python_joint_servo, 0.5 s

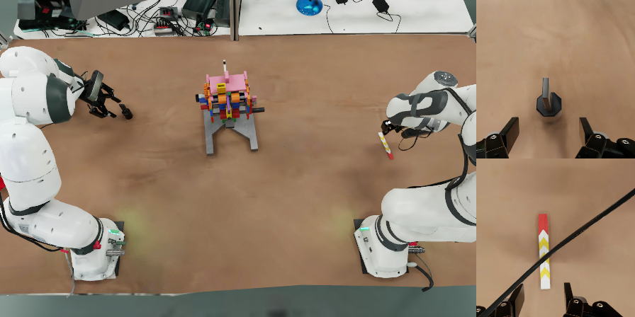R joints -17 -1 3 -155 1 155 153, 401 -621 84, 1 0 -100, -22 98 0, 50. L joints -19 30 32 -118 -56 115 147, 536 521 61, -7 -60 -80, -99 11 0, 68. Camera -177 3 1172, 39 0 -92, -1 -100 0
right.servo_j([-0.289, -0.021, 0.046, -2.705, 0.015, 2.706, 2.677])
right.gripper.move(0.050)
left.servo_j([-0.331, 0.527, 0.556, -2.061, -0.985, 2.008, 2.572])
left.gripper.move(0.068)

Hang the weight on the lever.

right.servo_j([-0.289, -0.021, 0.046, -2.704, 0.015, 2.704, 2.677])
left.servo_j([-0.317, 0.583, 0.499, -2.066, -1.061, 2.056, 2.597])
